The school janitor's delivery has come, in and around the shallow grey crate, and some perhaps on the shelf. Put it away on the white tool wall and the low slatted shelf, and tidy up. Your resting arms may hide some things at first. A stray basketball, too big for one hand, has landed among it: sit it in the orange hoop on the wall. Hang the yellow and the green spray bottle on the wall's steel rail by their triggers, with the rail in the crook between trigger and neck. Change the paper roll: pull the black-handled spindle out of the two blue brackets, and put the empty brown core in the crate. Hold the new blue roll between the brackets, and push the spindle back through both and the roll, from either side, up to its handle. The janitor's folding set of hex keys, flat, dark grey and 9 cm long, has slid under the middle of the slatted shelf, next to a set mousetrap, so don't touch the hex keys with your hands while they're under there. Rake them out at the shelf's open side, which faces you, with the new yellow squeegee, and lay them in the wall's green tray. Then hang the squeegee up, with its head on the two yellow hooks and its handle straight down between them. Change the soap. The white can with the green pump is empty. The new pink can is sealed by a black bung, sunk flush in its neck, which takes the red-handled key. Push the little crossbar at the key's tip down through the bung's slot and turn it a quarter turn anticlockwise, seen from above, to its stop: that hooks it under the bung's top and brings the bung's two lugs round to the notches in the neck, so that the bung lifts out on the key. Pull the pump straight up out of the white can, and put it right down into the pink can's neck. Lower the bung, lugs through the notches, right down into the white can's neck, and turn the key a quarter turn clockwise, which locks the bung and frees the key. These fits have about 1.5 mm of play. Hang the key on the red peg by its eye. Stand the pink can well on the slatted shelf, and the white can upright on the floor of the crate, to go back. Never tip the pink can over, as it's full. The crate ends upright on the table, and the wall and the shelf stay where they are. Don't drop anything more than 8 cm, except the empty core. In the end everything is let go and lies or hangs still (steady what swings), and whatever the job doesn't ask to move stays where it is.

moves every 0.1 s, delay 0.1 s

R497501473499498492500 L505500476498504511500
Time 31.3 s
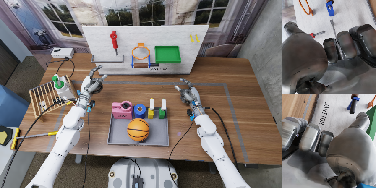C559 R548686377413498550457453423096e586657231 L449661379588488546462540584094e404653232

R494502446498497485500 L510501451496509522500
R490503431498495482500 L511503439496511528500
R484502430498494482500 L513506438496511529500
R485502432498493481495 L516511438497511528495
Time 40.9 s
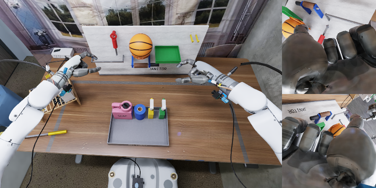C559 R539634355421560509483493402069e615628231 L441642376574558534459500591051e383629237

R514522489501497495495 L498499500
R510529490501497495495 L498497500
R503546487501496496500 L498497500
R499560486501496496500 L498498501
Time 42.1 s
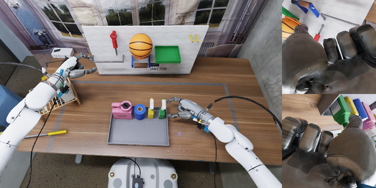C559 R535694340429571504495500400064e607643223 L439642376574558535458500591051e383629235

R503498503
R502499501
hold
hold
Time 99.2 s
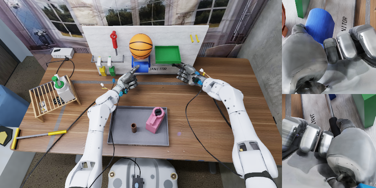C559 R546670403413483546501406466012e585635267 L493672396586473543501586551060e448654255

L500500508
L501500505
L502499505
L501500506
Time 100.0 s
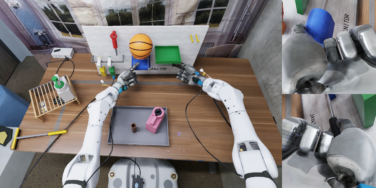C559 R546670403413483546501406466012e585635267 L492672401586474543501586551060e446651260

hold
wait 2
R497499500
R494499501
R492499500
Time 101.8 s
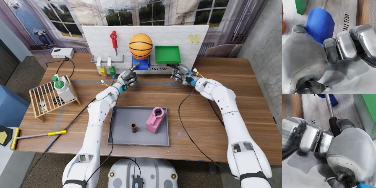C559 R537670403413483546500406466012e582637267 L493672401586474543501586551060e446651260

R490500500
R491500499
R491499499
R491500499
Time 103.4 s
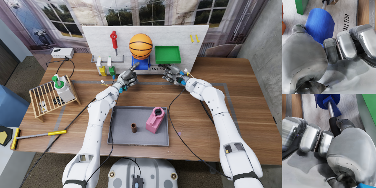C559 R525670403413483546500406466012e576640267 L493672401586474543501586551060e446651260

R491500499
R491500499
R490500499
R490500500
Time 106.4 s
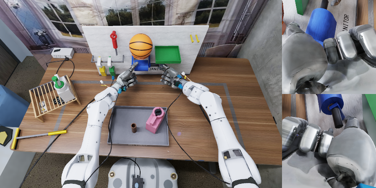C559 R523672398412486546497407464040e578645261 L490673400587473542502586552084e445652258

R513498466513500477500 L458508476505491507500
R509495466515500474500 L455502467509487512500
R507494468515500474500 L449499461510482517500
R509491474516500475505 L449497455509482518500
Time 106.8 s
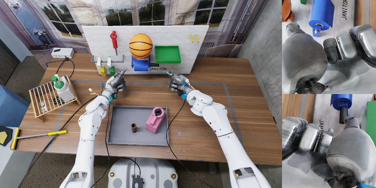C559 R530671386412508547466421450040e587649248 L472672391583480552482579559084e441660243

R511491479516499475505 L453497452507484517500e490515437
R513490484515499476500 L453498452505485517500
R515489487515500478500 L454498452503486517500
R520486490515500478500 L455498452501488516500
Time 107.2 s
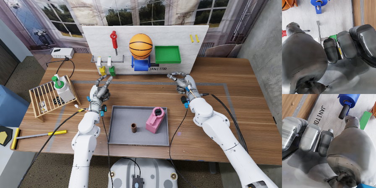C559 R537667380419528552441452435044e596648239 L452669374572493569450564558084e437666220

R523486491515500478500e523484489 L453497452500488516500
R533481493517501477500 L450497452498489518500
R538479493518501476500 L450498453496491518500
R523489495510501486500 L447497456495492519500
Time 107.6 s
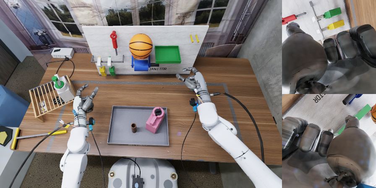C559 R550659377432540562430491429044e604642234 L433667356560509580427548549084e432665201

R505499497502500497500 L445496458494493519500
R497502498 L447496467493495519496
R498500499 L450496474492497519500e464482478
L456495486492499518500e463483490
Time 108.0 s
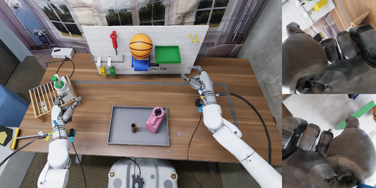C559 R554657376436542564429500429044e607640232 L412665343548530583413531539084e421660189

L459496495493500518500
L463496507493502517500
L464498515492502516500
L465495531492503516500
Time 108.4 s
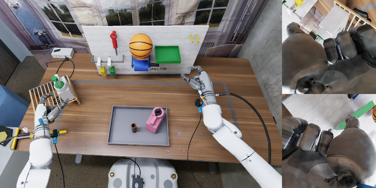C559 R554657376436542564429500429044e607640232 L397665342540549578409513539083e407654190

L466493542492505517500
L479493529496503511500
L492495511499501504500
L500502501
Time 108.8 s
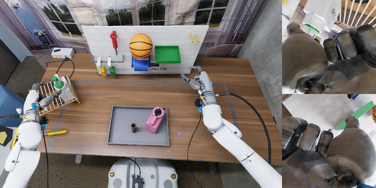C559 R554657376436542564429500429044e607640232 L387663354534561571410500543083e396649202

hold
hold
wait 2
L504508508
L509516516500499500500
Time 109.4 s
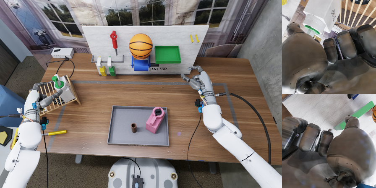C559 R554657376436542564429500429044e607640232 L387664355533562571409500542083e396650204

L513519520
L512517519
L507509512
L503503504
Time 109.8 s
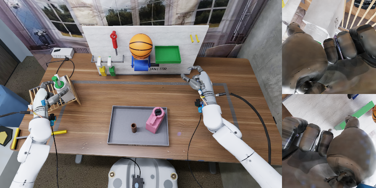C559 R554657376436542564429500429044e607640232 L391670361533562571409500542083e398651209

L501500501500500500460
L501501500500500500460
L501501500500500500460
L501501500500500500460
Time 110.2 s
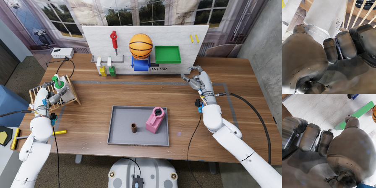C559 R554657376436542564429500429044e607640232 L391670362533562571409500542055e398652210

L501501500500500500460
L501501500500500500460
L501493500
L500486500
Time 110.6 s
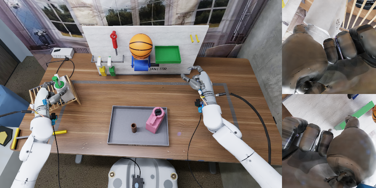C559 R554657376436542564429500429044e607640232 L391670362533562571409500542055e398652210

L500479500
L498473501
L498479502
L498488502
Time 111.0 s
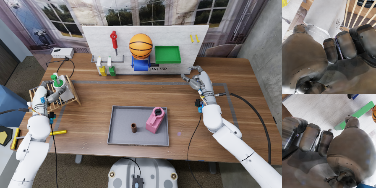C559 R554657376436542564429500429044e607640232 L392664361533562571409501542055e397651210

L498494501
L498494501
L498494501
L498494501
L499495501
L500496501
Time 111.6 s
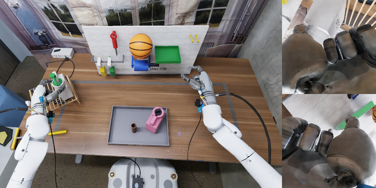C559 R554657376436542564429500429044e607640232 L391664361533562571409501542055e397651211

L500498501
hold
hold
hold
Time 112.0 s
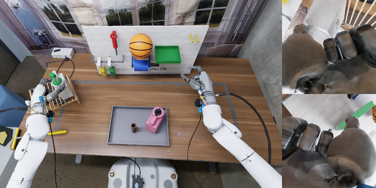C559 R554657376436542564429500429044e607640232 L391663362533562571409500542055e396650209

hold
L523499487500507499490
L547499474500514499490
L560500468499519500490
L560501469499521500490
L560501473499522500490
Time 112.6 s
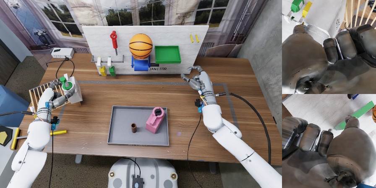C559 R554657376436542564429500429044e607640232 L413661351550561562422500563055e394647201

L560504475499523500490
L560511476499523500490
L559517477499522500490
L558526476498520499490
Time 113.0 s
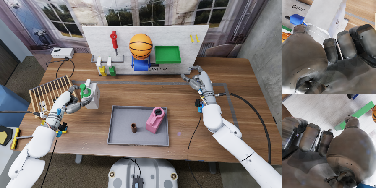C559 R554657376436542564429500429044e607640232 L437662342567561543446500584055e391643197

L558530476498519499490
L553531477498517499490
L548530479499514500490
L534526485499510500490
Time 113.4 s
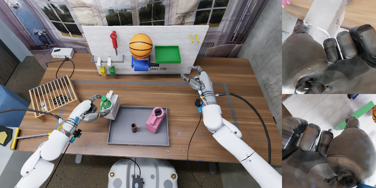C559 R554657376436542564429500429044e607640232 L456672334575561527466501594055e391643199

L524523489499507499490
L512527495499503499490
L507532497
L504529498
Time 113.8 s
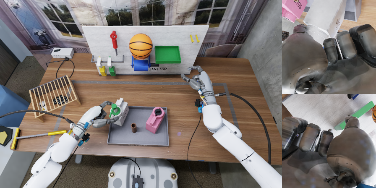C559 R554657376436542564429500429045e607640232 L464682330576561520474501596055e392645202

L503523499
L502512500e501501504
L502505500e499499503
L501503498
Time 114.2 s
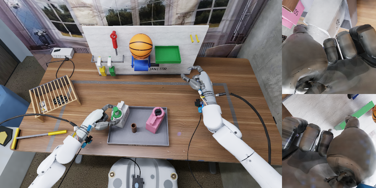C559 R554657376436542564429500429045e607640232 L464688330577561521473501596055e394647203

L501503498
L501503498
L501502498
L501502498
L501502498
L501502499
L501502499
L501502499
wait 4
L500501499500501500530
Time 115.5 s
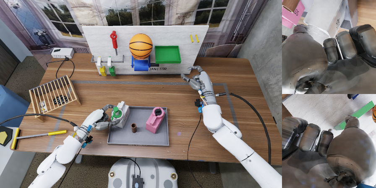C559 R554657376436542564429500429045e607640232 L465688330577560520473501596055e393647203

L500501499500501500530
L500501500500500501523
L498497503501500501505
L499496502
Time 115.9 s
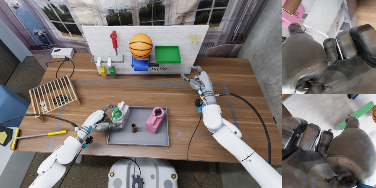C559 R554657376436542564429500429045e607640232 L465690329577561519474502597079e393647203

L498497502
L498498501
L488490498
L478482494
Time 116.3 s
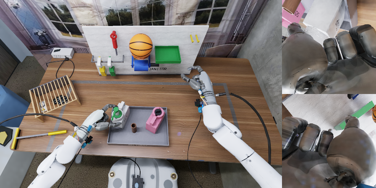C559 R554657376436542564429500429045e607640232 L464688330577561519474502597080e393646203

L473484493500499502500
L474490493499500504500
L471500492496500512494
L465507493494500519494
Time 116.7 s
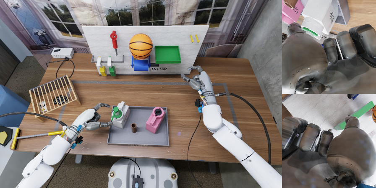C559 R554657376436542564429500429045e607640232 L454683328574565519474502597079e387640200

L458510492493500524490
L452512491492500528492
L450512490492500530490
L451512490492500529493
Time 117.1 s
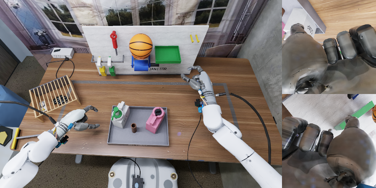C559 R554657376436542564429500429045e607640232 L436688325546588511472502596066e379627200

L452513490491500529490
L452514490491500529492
L453513491491501529490
L453514490491501529493
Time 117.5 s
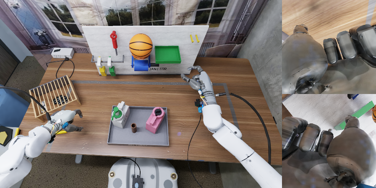C559 R554657376436542564429500429045e607640232 L412695321501600499471501596048e374614206

L453514490491501529500e496485524
L454517488490500529500e498486529
L454517490491500528500
L452514492491501529500
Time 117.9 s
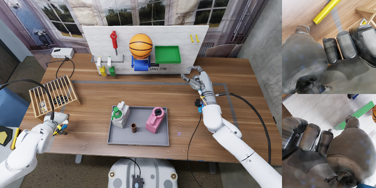C559 R554657376436542564429500429045e607640232 L392701318460591487470500595045e372608215

L471508496495500517500e502515511
L493504500499499505500e502513502
L502502501
hold
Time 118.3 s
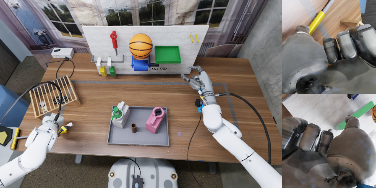C559 R554657376436542564429500429045e607640232 L384702317446583484470499596045e373609221

hold
hold
hold
L494511496499501499500
L488520493
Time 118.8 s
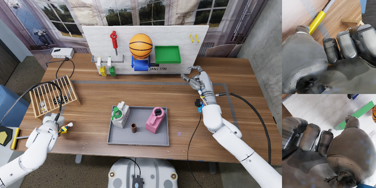C559 R554657376436542564429500429045e607640232 L384704317447583484471500596045e373610220

L483524491499501501500
L484523492e503518485
L491515494e503517487
L497507495
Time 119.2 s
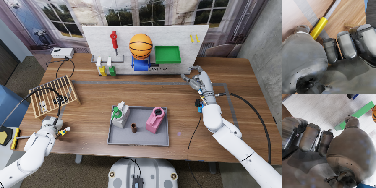C559 R554657376436542564429500429045e607640232 L379711315446583485473500596045e373612218

L500500500500500500460
L500500499500500500460
L500501499500500500487
L500501499500500500488
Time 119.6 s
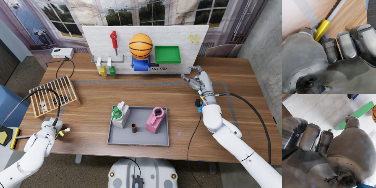C559 R554657376436542564429500429045e607640232 L379712315446583484472500596015e373614216

L500501500500500500488
L500493499
L500486499
L499480501
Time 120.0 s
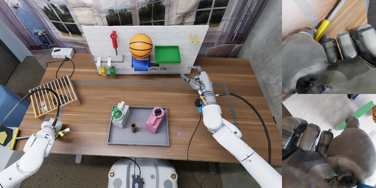C559 R554657376436542564429500429045e607640232 L379710313447583483471501596015e373612216

L499478504e500498490
L499485503e501506488
L500496500
hold
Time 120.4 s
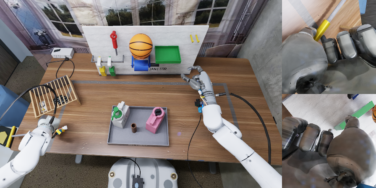C559 R554657376436542564429500429045e607640232 L378705314446583484472500596015e373610214

hold
L500498501
L500498501
hold
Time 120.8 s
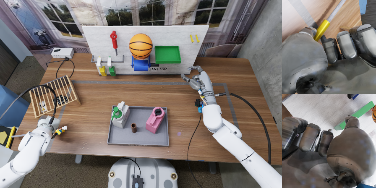C559 R554657376436542564429500429045e607640232 L378705314446583484472500596015e373610214

hold
hold
L514496480501513499490
L528493459502526498490
L536494439500533498490e510494406
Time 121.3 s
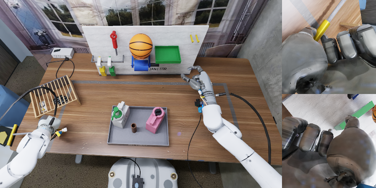C559 R554657376436542564429500429045e607640232 L384702312445584495487497599015e373609204

L535496428499535498490e514486405
L530498434499531498490
L528499448499529499490
L528499465499527500490
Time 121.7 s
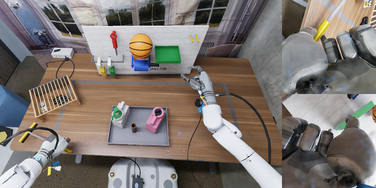C559 R554657376436542564429500429045e607640232 L398701291450585519530497595015e376604180

L526500475499524500490
L523499490499523500490
L521499497499521499490
L516498509500520500490
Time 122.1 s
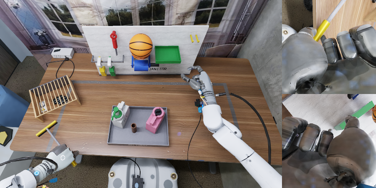C559 R554657376436542564429500429045e607640232 L410700283462585536565497576015e376598179

L514499515499519500490
L507499520499513500490
L500498524499508500490e494505529
L491499527497504498490
